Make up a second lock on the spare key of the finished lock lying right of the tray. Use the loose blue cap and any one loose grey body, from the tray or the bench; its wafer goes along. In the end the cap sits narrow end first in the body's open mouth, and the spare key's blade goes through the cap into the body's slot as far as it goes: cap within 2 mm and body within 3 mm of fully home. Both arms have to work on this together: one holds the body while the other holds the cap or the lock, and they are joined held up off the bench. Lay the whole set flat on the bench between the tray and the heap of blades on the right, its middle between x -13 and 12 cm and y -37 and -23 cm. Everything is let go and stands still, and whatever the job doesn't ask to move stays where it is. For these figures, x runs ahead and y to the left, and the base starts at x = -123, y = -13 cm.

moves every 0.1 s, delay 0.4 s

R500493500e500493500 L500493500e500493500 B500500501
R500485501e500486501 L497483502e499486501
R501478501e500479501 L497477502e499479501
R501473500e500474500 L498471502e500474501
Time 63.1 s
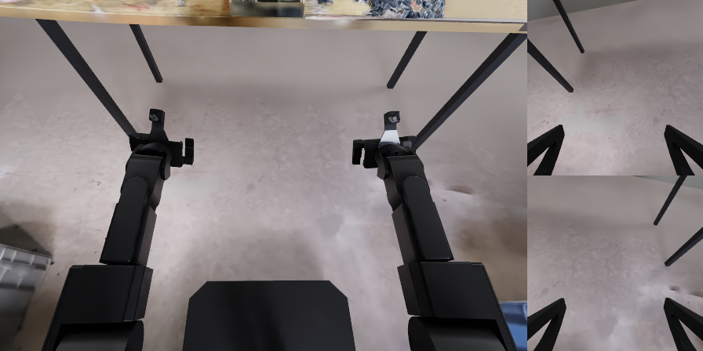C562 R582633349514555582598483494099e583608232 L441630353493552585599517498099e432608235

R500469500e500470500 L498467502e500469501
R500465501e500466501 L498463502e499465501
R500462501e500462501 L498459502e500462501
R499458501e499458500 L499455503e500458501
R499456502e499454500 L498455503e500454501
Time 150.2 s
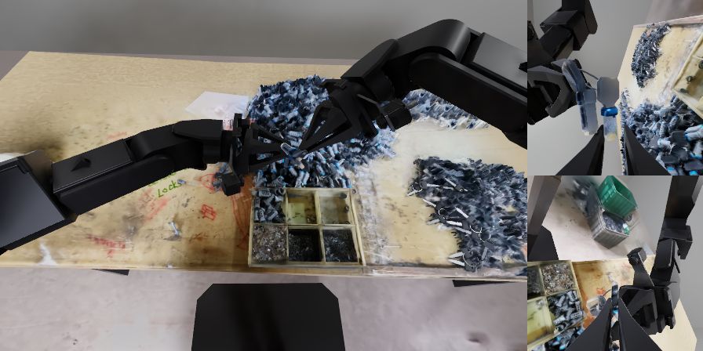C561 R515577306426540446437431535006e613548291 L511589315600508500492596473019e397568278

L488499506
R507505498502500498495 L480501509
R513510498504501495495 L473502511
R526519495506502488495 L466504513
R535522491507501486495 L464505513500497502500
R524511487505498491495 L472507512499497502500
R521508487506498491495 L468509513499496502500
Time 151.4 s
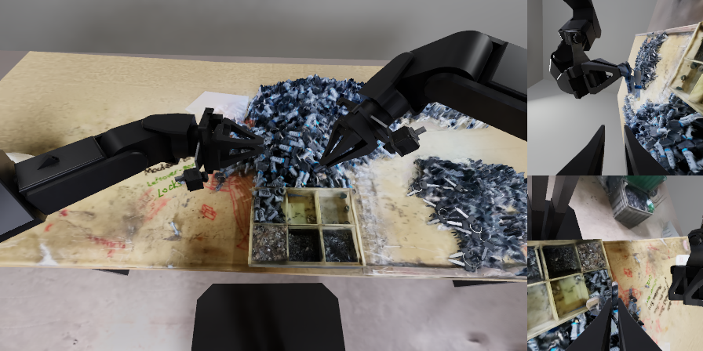C561 R526589305436563455424442528006e619544287 L498585315600504494495597475018e389562274

R523510487505499491495 L477513512499494504500
R525514488507498488495 L489510508499496502500
R520510486504498491495 L492509507498497502500
R521510486505499491495 L491509507498497502500
R525514487508499489495 L491508507499497502500
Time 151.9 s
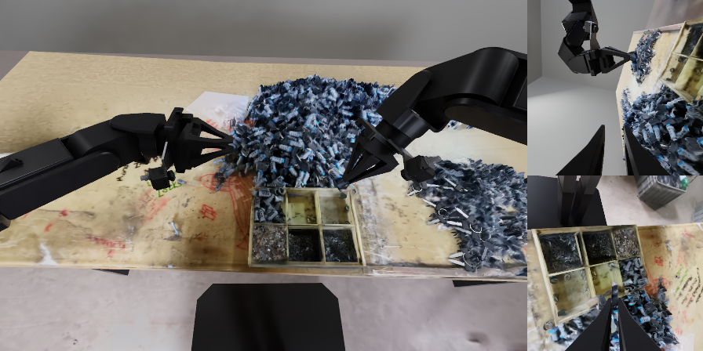C561 R538598303449578465414454522006e624540283 L486587316600506496493597475018e383558268

R521510484503499492495 L491508508499497502500
R521511484503499491495 L493507506499497502500
R524516486507498488495 L495504504
R519511483503498492495 L497502501
R520513481502499492495 L498501501
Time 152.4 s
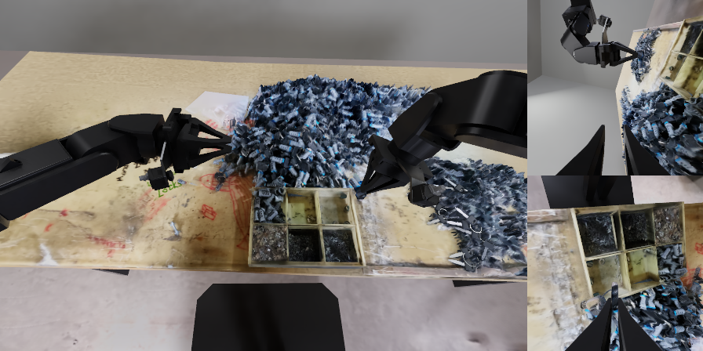C561 R550606301466591477407469518006e627538280 L485587316600506497493596474018e383558268

R525518483505500489495
R519515479501499492495
R518516480502499491495
R522519485507499487495
R512514480501499493495
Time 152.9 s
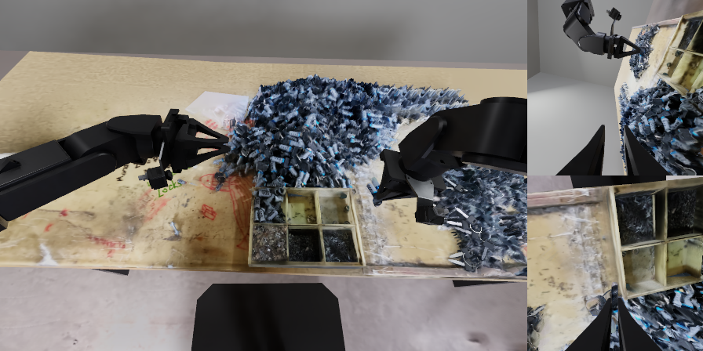C561 R561613301484598490402485515006e628538278 L484589317600507499493596474018e382558268

R503516481497498499495
R504519489499499500495
R507517488
R505517489497501499495
R502515494
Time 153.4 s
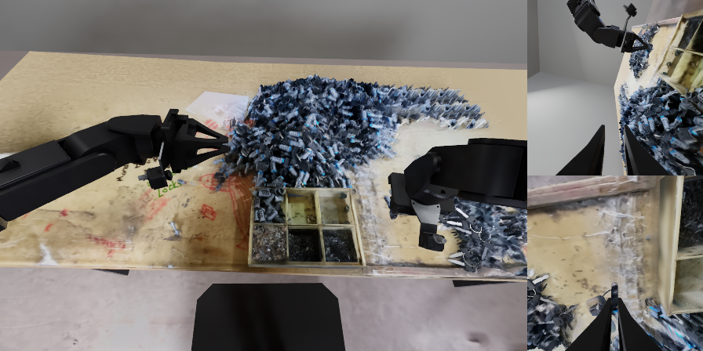C561 R571622297501600500401501516006e629541276 L483589317600507499493596473018e382558268

R502517493e497504502
R500510494e497501503
R498508492496499500495
R496506497
R497508496
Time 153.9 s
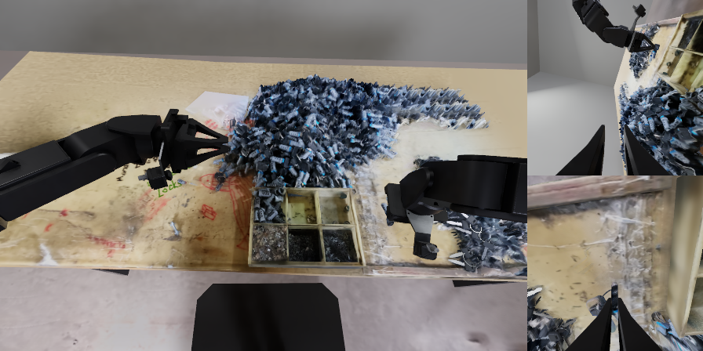C561 R572630296502600502401502516006e629545275 L483589317600507499493596473018e382558268

R497507495
R499507495
R497509493
R497508493
R497505492
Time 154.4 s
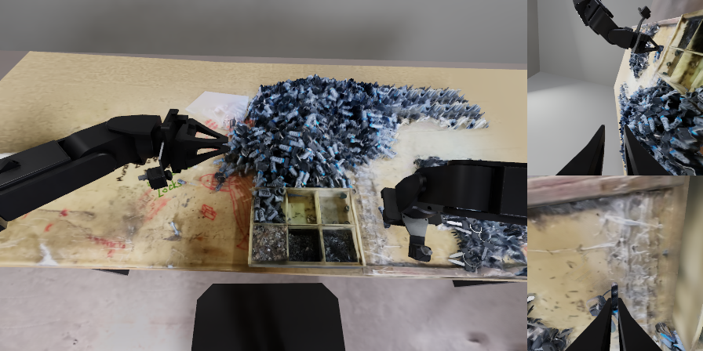C561 R573634296502600501401502515006e627546276 L483589317600507499493596473018e382558268

R497503493
R497502493
R497502493
R497502493
R497502493
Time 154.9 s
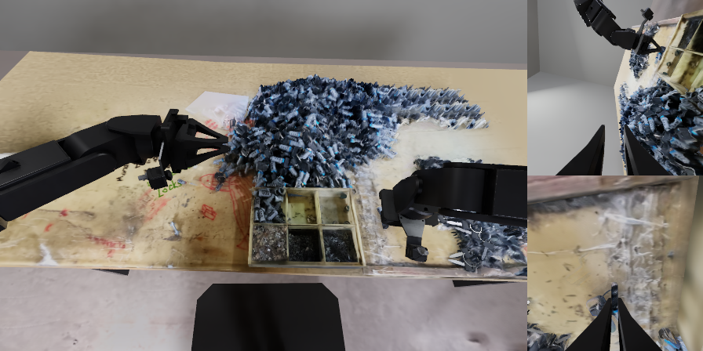C561 R573636296503600500401502515006e627547276 L483589317600507499493596473018e382558268

R497501494
R498501495
R498501495
R498501495
R498501495
R499501496
R499501496
R500501497
R500501497
R500501497
R500501497
R500501497
R500501497
R500501497
R500501497
R500501497
R500501497
R500501497499500500514
R500501497499500500512
R500500498499500500509
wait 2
R502499501
R501493501
R502488501
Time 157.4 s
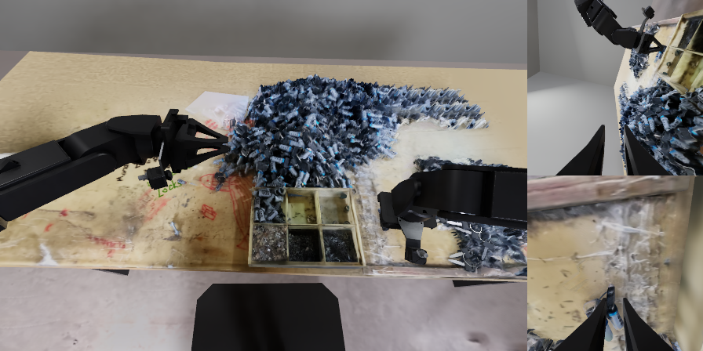C561 R572637294502600499401502514016e627547276 L483589317600507499493596473018e382558268

R501480503
R499473507503501501500
R500464511504501501500
R502461510504501501500
R501457513505501502500
R500456510504501502500
